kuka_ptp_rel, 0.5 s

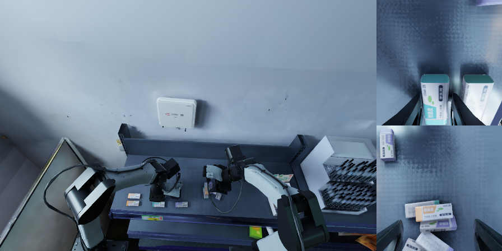R joints 19 88 54 -39 -30 -68, 271 -131 80, 9 55 -83, 100 -1 10, 72. L joints -43 104 63 -51 -2 45, 222 105 13, 0 4 -100, -100 -3 0, 31. Camera -110 -20 887, 67 1 -75, 4 -100 3

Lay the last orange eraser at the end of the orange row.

R: PTP_REL {A1 0.03, A2 8.41, A3 0.19, A4 1.63, A5 -1.00, A6 -2.92}
R: GRIP(70.9)
L: PTP_REL {A1 0.46, A2 -8.70, A3 0.01, A4 -2.21, A5 0.22, A6 -0.74}
L: GRIP(29.2)
